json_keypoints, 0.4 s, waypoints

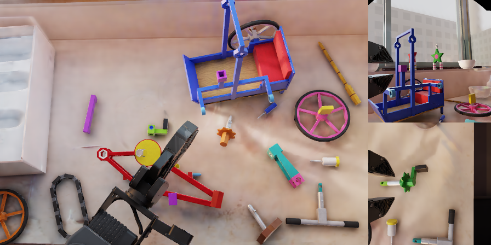R 354 -367 86, -4 2 -100, 0 100 2, 36. L 399 36 164, 82 -57 3, 4 0 -100, 20. Camera 159 0 909, 32 6 -94, 2 -100 -6
{"right": {"points": [358.8, -369.3, 205.5, 354.5, -394.8, 85.0, 354.3, -338.9, 86.2]}, "left": {"points": [300.8, 104.9, 160.3, 399.9, 36.2, 144.3, 398.2, 36.1, 184.5]}}

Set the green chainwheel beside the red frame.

{"right": {"points": [349.2, -382.3, 169.4, 351.5, -411.1, 49.5, 349.3, -354.1, 49.4]}, "left": {"points": [295.9, 110.0, 166.5, 395.0, 41.2, 149.7, 393.2, 41.1, 191.2]}}
